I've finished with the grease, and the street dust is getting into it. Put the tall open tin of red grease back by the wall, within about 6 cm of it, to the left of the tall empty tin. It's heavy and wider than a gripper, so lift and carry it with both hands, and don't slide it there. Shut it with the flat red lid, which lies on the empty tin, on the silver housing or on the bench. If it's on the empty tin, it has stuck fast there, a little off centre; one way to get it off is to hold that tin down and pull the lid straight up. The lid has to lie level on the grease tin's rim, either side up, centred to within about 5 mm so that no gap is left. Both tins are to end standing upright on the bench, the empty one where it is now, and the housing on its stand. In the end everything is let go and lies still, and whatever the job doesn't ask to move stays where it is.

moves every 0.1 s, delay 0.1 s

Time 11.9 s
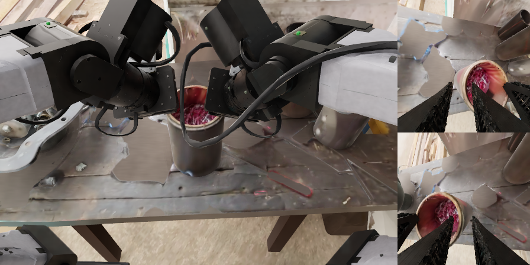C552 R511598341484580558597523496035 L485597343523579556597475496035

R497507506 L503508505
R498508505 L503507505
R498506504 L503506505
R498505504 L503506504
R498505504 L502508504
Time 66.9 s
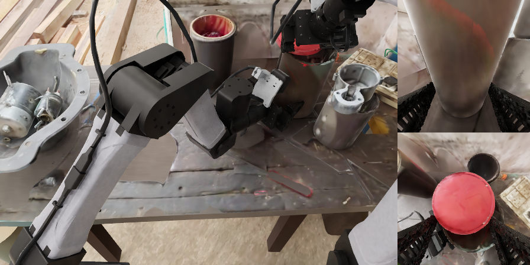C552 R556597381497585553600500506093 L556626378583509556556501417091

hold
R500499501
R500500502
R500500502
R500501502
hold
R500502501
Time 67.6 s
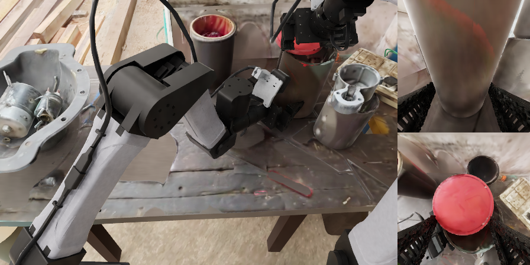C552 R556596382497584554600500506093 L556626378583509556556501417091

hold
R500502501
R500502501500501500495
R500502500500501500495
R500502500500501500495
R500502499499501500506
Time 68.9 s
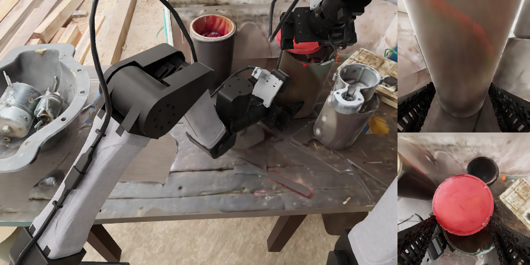C552 R556596383498584554600499505092 L556626378583509556556501417091

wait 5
R500501499
hold
R500501498
R500501498
R500501498
R500500498 L500499499
R500500498500499500500 L500498499
R500497498 L500493500
R500495498502499500500 L499489500
R500491498 L499486500500500500514
R500488498503500500500 L499483499
R500484498503500500500 L499483498
R500479498503500500500 L500469501505500495500
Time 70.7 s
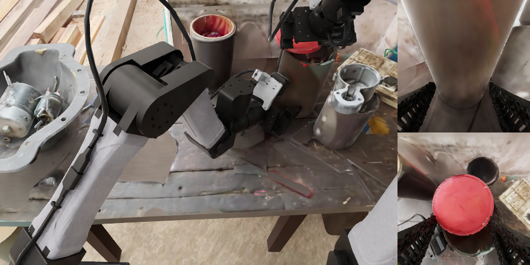C552 R556596383498584554600499505092 L554631376582518555556499417093

R500473498504499500500 L495456499508500491500
R500468500505499500500 L488449494510500489500
R500468501505499500500 L479448488511499489500
R500470500505500500500 L473445486512499487500
R499474499504500500500 L473443488512499486500
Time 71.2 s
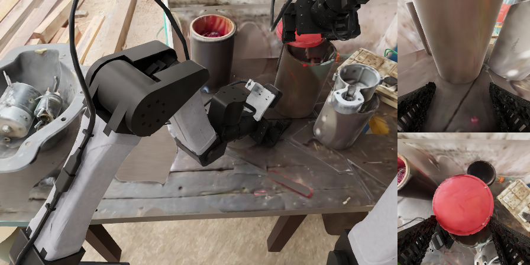C552 R556591383497584554600500505092 L548635369580527553556498417093

R497478497504500500500 L471441492512498486500
R495479496504499500500 L470438493513497486500
R494479496504500500500 L469436492513496486500
R496478498505500500500 L483435500514497485500
R494477497506501500500 L484434503514495486500
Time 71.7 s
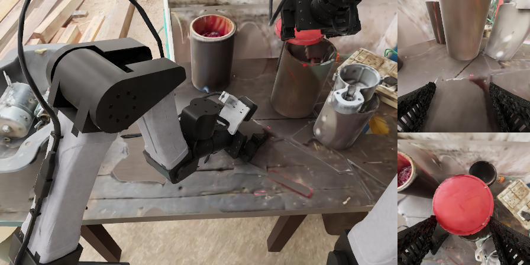C552 R554589381497585552600499507092 L532635360577532555559497419093

R492478496506501500500 L478435504513493488500
R490479494506501501500 L467437500511490491500
R493478494507501501500 L477441507512491490500
R492479493507501501500 L476447507510490492500
R490480491506501500500 L471455505507489495500
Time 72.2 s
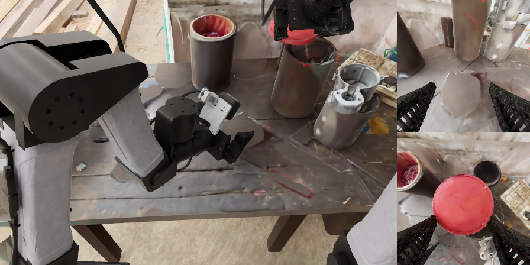C552 R551589381497585552600499507092 L522626355574530560563499422093

R486483489506500500500 L461457500505487497500
R490487490505500501500 L474457506507489495500
R487490488504499501500 L473459509506489496500
R482491489504499501500 L469464509503488498500
R477492488504497501500 L462462508502486499500
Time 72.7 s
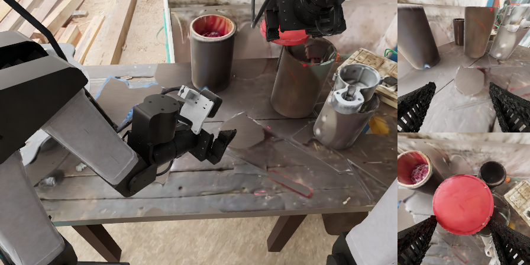C552 R545588378496585552600499510092 L509621351566536566571500429093

R472493488504496501500 L461458512501485499500
R472493489505496501500 L461462514498485501500
R474492490505496501500 L462468514496485502500
R477491492506497501500 L468469515496487501500
R482489495507498502500 L476467517499489500500
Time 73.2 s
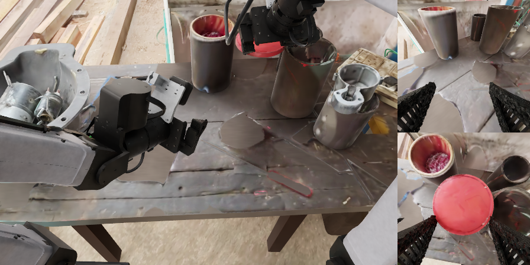C552 R534591374492587549598499518092 L494615351553545572580501440093

R486488496507499502500 L481465518501490498500
R489487498507499502500 L486464518504491497500
R491485499508500502500 L490461518506492496500
R494486500507500502500 L493459519508493495500
R495486500507500502500 L495456521509494494500
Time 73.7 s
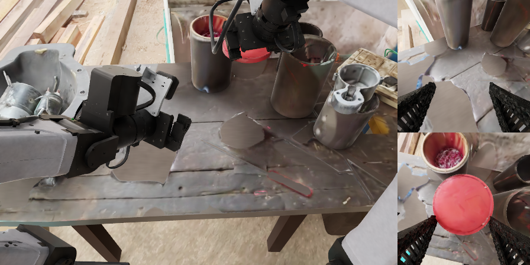C552 R527593372490588547597499522092 L485615351542559569585501448093

R495486500507500502500 L495455522510494494500
R494487500507500502500 L495455522511494494500
R493487500507500502500 L496454522512494494500
R496487501507501503500 L498455521512495494500
R498487501507501503500 L501455522513495493500
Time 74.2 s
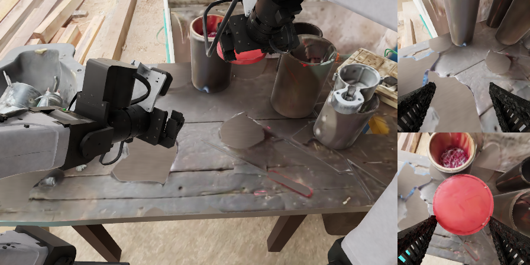C552 R524593371490588547597498524092 L481615351538563568587501451094

R500487502507501503500 L503456522514496492500
R501487502507501502500 L503456522514496492500
R500486502507501502500 L504456522515496492500
R500486502507501502500 L504456523515496492500
R500486502506501502500 L504459521514497493500
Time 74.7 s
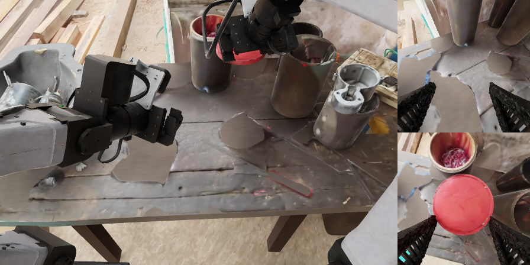C552 R524593371489587548597498524092 L481613352537562569588501453094

R500489502505501502500 L504469517511498494500
R500495501 L504479512509499495500
L503487507506500497500
R500502500 L502492504504500498500
L501496502
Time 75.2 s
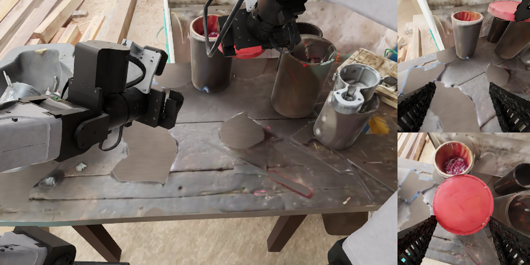C552 R524590371488584553597499523092 L482604357538553576589501455094

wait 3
L500502499
L500502499
L500502499
L500502499
L500502499
L500502499
L500502499
L500502499
L500502499
L500502499
L500502499
R496501508 L500502499
R493502515 L500502499
R487502528 L500502499
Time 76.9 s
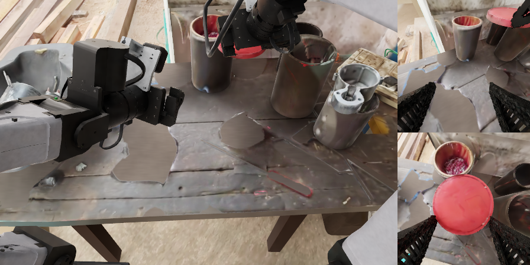C552 R523589372488584553597499523092 L482603357538551577589501455094

R483504536 L500502499
R484504534 L500502499
R484506533 L500502499
R485506530 L500502499
R486506529 L500502499
